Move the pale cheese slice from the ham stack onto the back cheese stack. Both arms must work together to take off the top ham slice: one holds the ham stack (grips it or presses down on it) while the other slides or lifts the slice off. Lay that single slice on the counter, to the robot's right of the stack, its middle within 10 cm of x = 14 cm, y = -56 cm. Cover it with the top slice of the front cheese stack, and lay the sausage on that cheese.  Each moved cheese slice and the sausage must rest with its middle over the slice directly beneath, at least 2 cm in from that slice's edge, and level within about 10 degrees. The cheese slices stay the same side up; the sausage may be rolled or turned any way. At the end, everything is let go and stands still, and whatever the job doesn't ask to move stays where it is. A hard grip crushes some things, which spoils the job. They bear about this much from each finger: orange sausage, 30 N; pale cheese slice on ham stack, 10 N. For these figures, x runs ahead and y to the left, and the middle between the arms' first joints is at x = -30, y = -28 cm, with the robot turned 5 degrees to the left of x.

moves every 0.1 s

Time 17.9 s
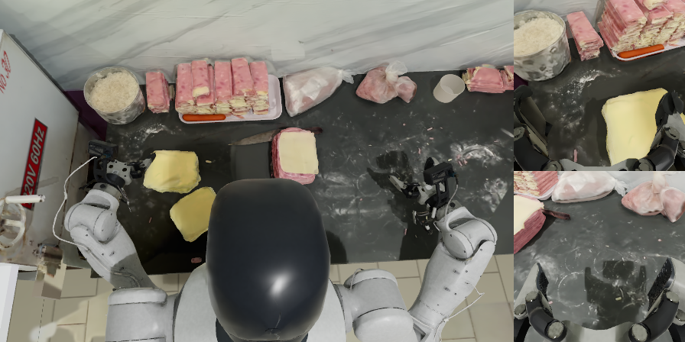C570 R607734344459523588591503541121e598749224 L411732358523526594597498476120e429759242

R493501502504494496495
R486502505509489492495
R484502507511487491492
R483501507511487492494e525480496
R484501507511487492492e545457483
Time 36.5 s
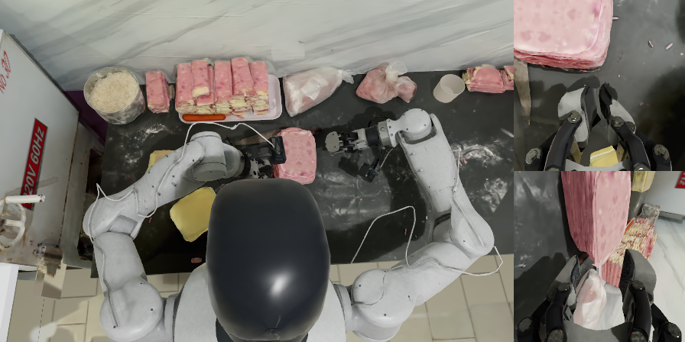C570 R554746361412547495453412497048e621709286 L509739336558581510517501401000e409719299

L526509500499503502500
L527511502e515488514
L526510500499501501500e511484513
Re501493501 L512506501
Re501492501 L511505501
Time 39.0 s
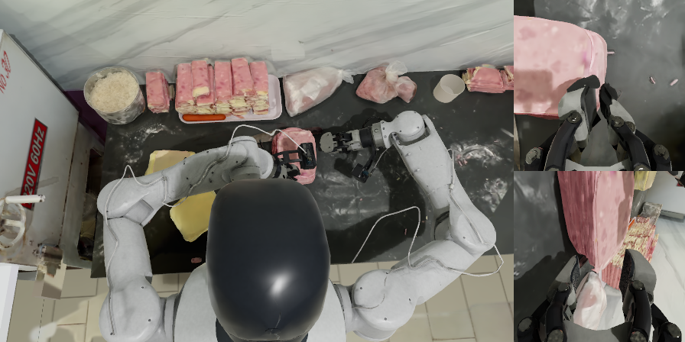C570 R549749362412547496453412497048e620707287 L528750337557582509514501401000e419710307

R475523495 L498515500
R484518496 L499511500
R492513496 L499511500
R497511498 L498508500
R499510499 L497508499
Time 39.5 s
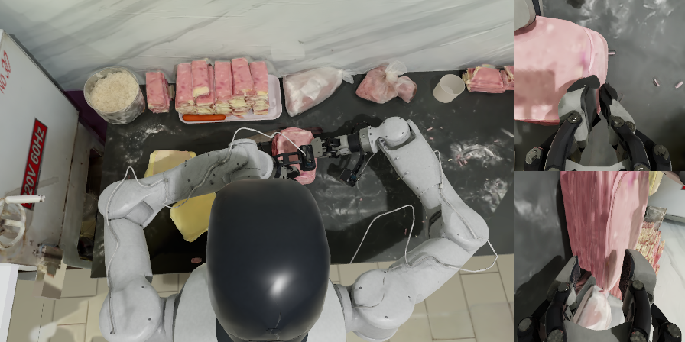C570 R543756361412547495453412497048e619709289 L528752337558581509514501401000e419712306

R499510499 L497507499
R499510499 L497507499
R503507499 L497507499
R507505499 L497507499
R509505499 L497507499
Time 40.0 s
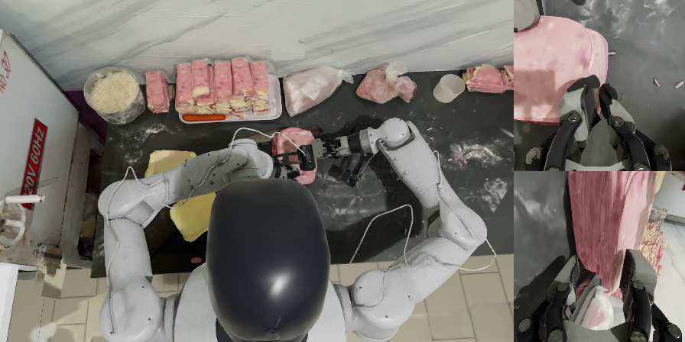C570 R544758361412546495454411496050e618710289 L528752337558581509514501401000e419712306

R510505499 L497507499
R511504499 L497507499
R511504499 L497507499
R511504500 L497507499
R511504500 L497507499
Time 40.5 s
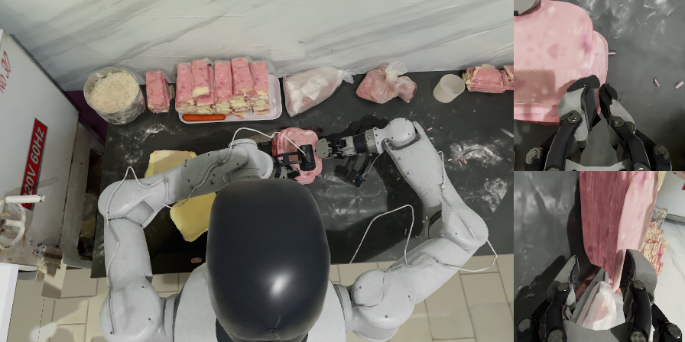C570 R548758361412546495454411497050e619709288 L528752337558581509514501401000e419712306

R505496500499501502495 L497507499
R500488499498501504495 L497507499
R493483498498500506478e501495500 L497507499
R490483498499500508481e500497501 L497507499
R493491499500500505462 L497507499
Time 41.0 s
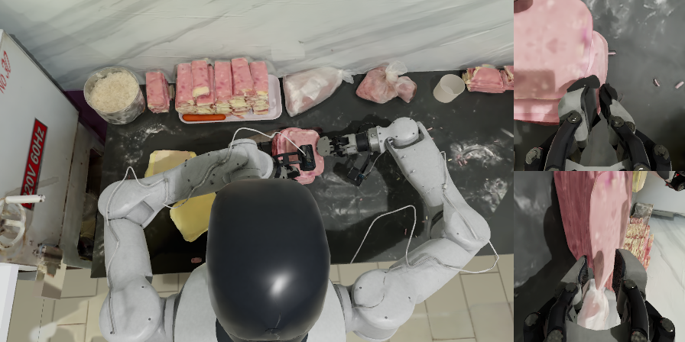C570 R547752361408538495462407499023e619708288 L528752337558581509514501401000e419712306

R498499499500500501471 L497507499
R499501499500499500484 L497507499
L497507499
L497507499
L497507499
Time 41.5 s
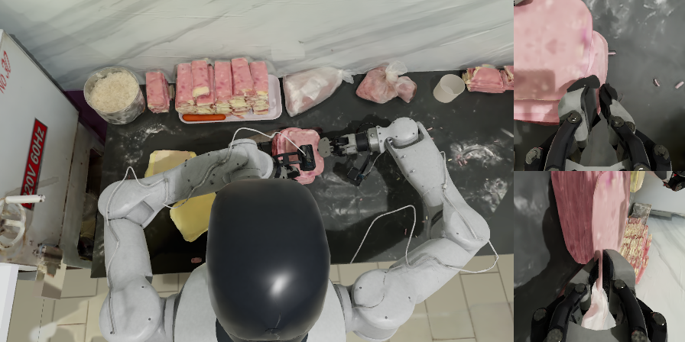C570 R547752361407537495463407498004e619709288 L528752337558581509514501401000e419712306

L497507499
L497507499
R506495499500500502497 L497507499
R511488500500500503497 L497507499
R518485503 L497507499
R519485504 L497507499
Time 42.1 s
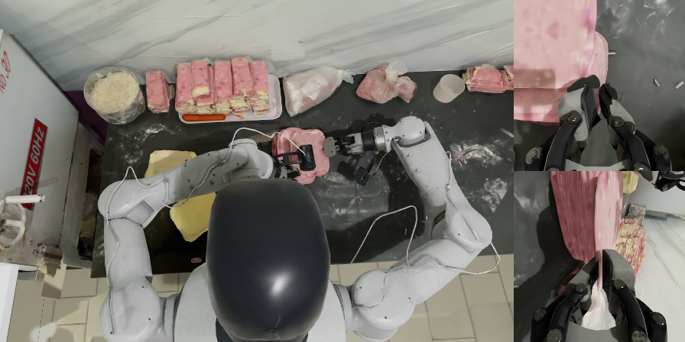C570 R551748360407535494465406499003e620708287 L528752337558581509514501401000e419712306

R516487504500501501498 L497507499
R513489503 L497507499
R511491503 L497507499
R510492503 L497507499
R508493503 L497507499
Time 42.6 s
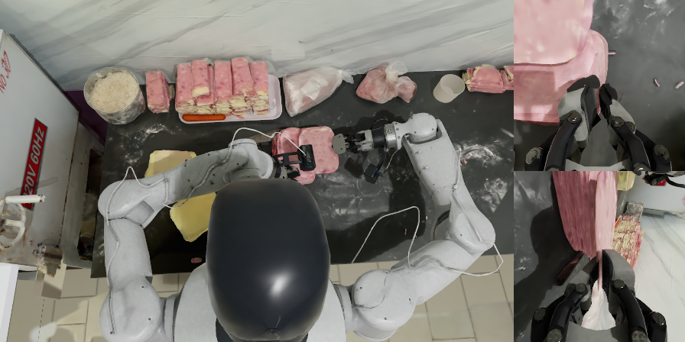C570 R557745361406535494465406499003e621707287 L528752337558581509514501401000e419712306

R507494503 L497507499
R507494502 L497507499
R507494502 L497507499
R506494502e502492500 L497507499
R504495502e501492500 L497507499
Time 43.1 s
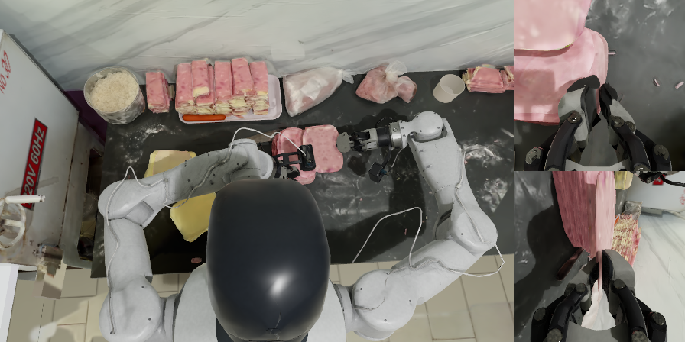C570 R559743361406534494466406499003e621705287 L528752337558581509514501401000e419712306

R502497502 L497507499
R501498502 L497507499
R501498501 L497507499
L497507499
L497507499
L497507499
